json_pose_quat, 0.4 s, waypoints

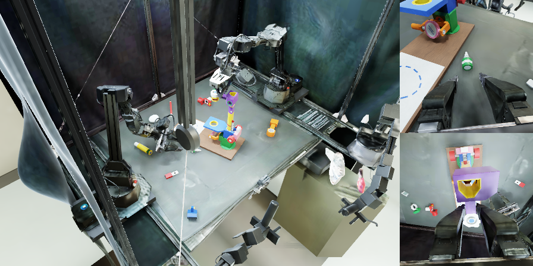R -21 -30 291, -2 0 -100, -25 97 0, 18. L 57 138 37, -66 -63 -42, -69 72 0, 38. Camera -682 661 1017, 54 -46 -71, -66 -75 0
{"right": {"position": [-0.021, -0.030, 0.291], "rotation": [0.011, 0.128, -0.992, 0.001], "gripper": 0.018}, "left": {"position": [0.057, 0.138, 0.037], "rotation": [0.501, 0.312, -0.782, 0.201], "gripper": 0.038}}

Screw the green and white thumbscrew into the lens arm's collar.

{"right": {"position": [-0.022, -0.031, 0.290], "rotation": [0.011, 0.128, -0.992, 0.002], "gripper": 0.000}, "left": {"position": [0.024, 0.108, 0.014], "rotation": [0.500, 0.311, -0.783, 0.201], "gripper": 0.039}}
